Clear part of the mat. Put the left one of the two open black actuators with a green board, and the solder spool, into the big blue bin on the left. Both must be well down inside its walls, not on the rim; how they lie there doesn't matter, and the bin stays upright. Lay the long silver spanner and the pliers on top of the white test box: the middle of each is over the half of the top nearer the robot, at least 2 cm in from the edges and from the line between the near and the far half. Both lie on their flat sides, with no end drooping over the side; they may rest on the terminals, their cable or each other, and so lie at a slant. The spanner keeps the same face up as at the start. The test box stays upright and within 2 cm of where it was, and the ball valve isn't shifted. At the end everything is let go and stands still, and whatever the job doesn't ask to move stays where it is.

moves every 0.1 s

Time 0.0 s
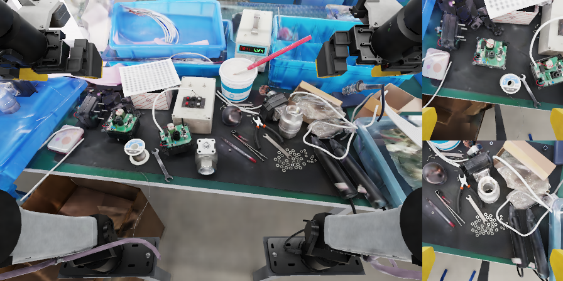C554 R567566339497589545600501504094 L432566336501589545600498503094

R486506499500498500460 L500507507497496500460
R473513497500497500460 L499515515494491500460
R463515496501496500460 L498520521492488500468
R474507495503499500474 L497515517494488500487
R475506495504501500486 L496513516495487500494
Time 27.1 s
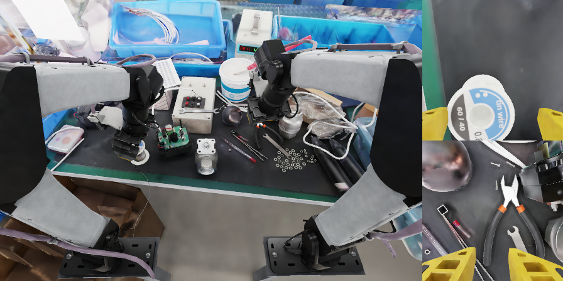C554 R536621357496594533598497519026 L444627339468594512521495598073

R501504492500512503500 L497519488493500501500
R501506491499510503500 L497519488493500501500
R499507490498508503500 L497519488493500501500
R498508490498507503500 L497519488493500501500
R497508491498507503500 L497519488493500501500
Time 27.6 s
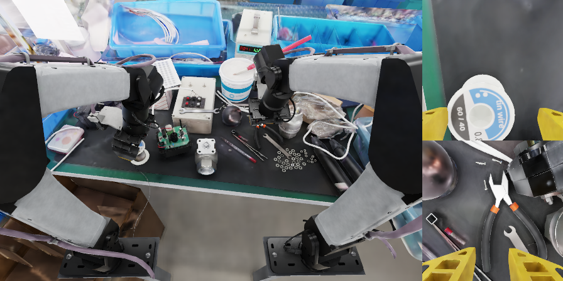C554 R538624357500594534600498507026 L444627339468594512521495598073

R496505490498505502500 L497519488493500501500
R496502490498503502500 L497519488493500501500
R496500491499501503500 L497519488493500501500
R496499491 L497519488493500501500
R496499491 L497519488493500501500
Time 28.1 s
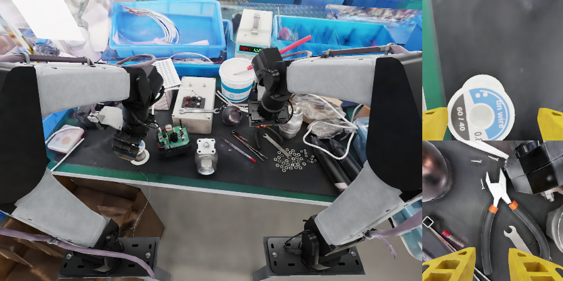C554 R538625357501594533600497503026 L444627339468594512521495598073

R496499491 L497519488493500501500
R495497493 L497519488493500501500
R495495495 L497519488493500501500
R496493497 L497519488493500501500
R497494498 L497519488493500501500
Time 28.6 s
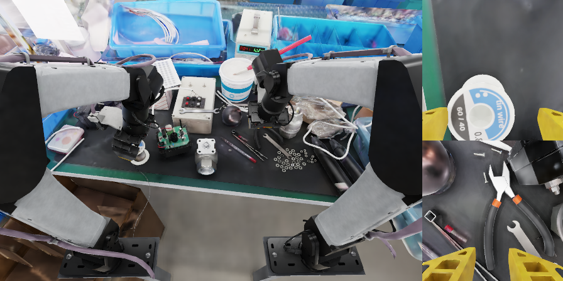C554 R537625355499595533600499503026 L444627339468594512521495598073

R498497498 L497519488493500501500
L497519488493500501500
L497519488493500501500
L497519488493500501500
L500500500500500500500
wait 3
R499510499500501500500 L500497499
R499520498500502500500 L500494498
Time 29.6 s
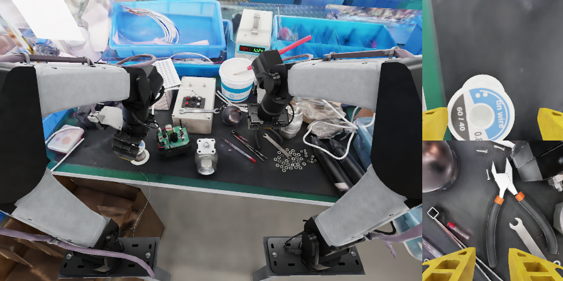C554 R536626354499595532600500503026 L444627339468594512521495598073

R498526499500503499500 L499495496497500500500
R499527499499504499500 L499495494495500501500
R501523500498503498500 L500495499
R503523499498503498500 L501500502
R503522501499502498500 L500504501499500500500
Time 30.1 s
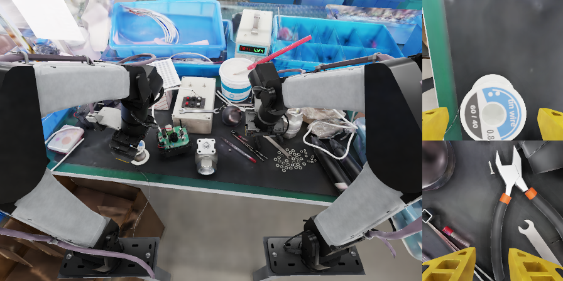C554 R535633354498594534600502501026 L444626336467594508521500598073

R503519501498501498500 L500505500
R504518500497501497500 L500508499
R503516501498501497500 L500511499
R503516502 L499514498
R504516501 L499516495497500500500
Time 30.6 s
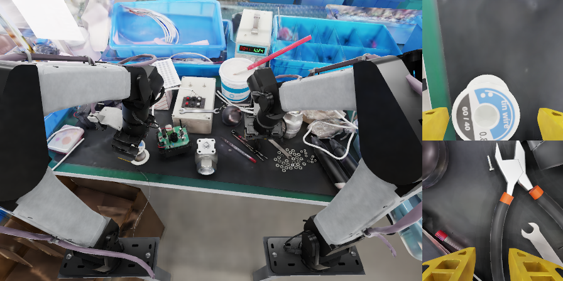C554 R535636354498594533600501501026 L444627338467594509521498598073

R504516501 L498517493496500500500
R504516501 L498517493496500500500
R504515501 L498514493496500500500
R504512500 L498512493496500500500
R503510501 L498509493496500500500
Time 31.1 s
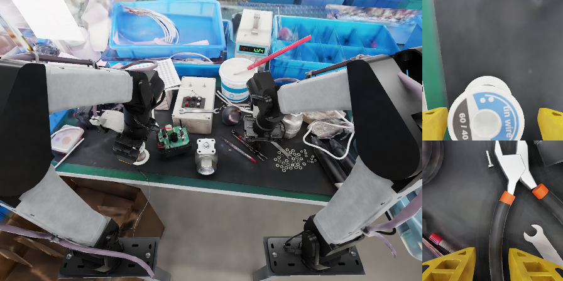C554 R535638353499594533600501501026 L444629337467594509521498598073

R503509501 L498509494496500500500
R503509502 L499509494496500500500
R503509502 L499509494496500500500
R503507501 L499507494
R502503501 L500504497
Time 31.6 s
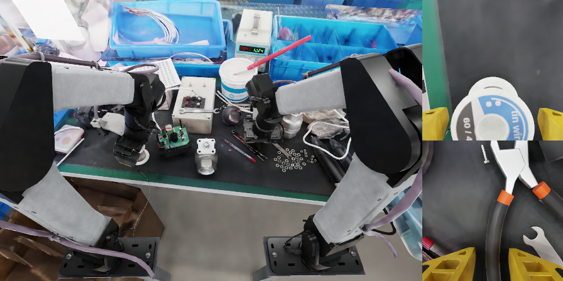C554 R536640353500595532600500500026 L444631336466594506521501598073

R501501502 L500502499
L500501500
hold
hold
hold
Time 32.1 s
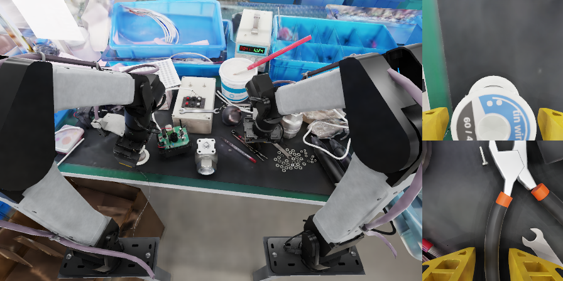C554 R536641354501595532600499500026 L444632336467594506521501598073

R500500500501500500475 L499500500500500500460
R500500500500500501475 L499500500500500500460
R500500499500500501489 L500500499500500500460
R500500499500500500490 L500500499500500500460
R500500499500500500490 L499500499500500501460
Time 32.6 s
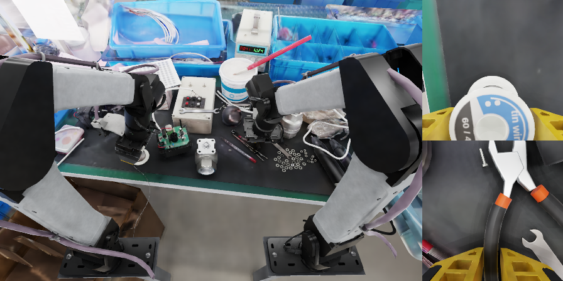C554 R536641354501595532600499500012 L444632336467594506522501598057

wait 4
R499495500 L495495507
R497490500 L491490514
R493479500 L484486528
R489468500 L478482540
R487463505503499502490 L478481542504501502490
R483453514507494503490 L475471547505502502490
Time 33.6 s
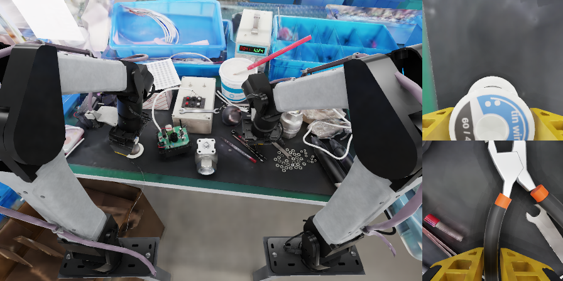C554 R535638349503597525600497501012 L438631343469595501519505598058

R481446516508489503490 L472460551505503502490
R478443515508481503490 L472443550506506502490
R477443514507476504490 L476432543507509502490
R478449513507475504490 L482432532507513502490
R478454512507476504490 L484438526507516502490
